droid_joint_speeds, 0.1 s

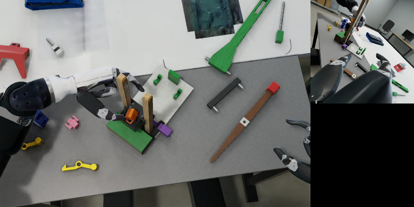R joints 7 -62 32 -25 5 -19 -44, 320 -249 177, 52 84 -16, 77 -38 51, 55, tips 20 84 175, 23 156 191, 2 93 123, -16 98 125, -34 101 121. L joints -51 38 -42 22 -32 -8 -45, 429 53 158, -61 -75 -27, 76 -64 9, 62, tips 12 81 171, 13 159 182, 20 94 118, 37 92 111, 53 94 119. Camera 182 26 1018, 27 -3 -96, -11 -99 0

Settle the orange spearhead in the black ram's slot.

[0.00, 0.00, 0.00, 0.00, 0.00, 0.00, 0.00, 0.34, 0.000, 0.000, 0.000, 0.000, 0.000, 0.000, 0.000, 0.000, 0.000, 0.000, 0.000, 0.000, 0.000, 0.000, 0.000, -0.01, -0.01, 0.00, 0.05, 0.00, -0.04, -0.03, 0.24, 0.000, 0.000, 0.000, 0.000, 0.000, 0.000, 0.000, 0.000, 0.000, 0.000, 0.000, 0.000, 0.000, 0.000, 0.000]
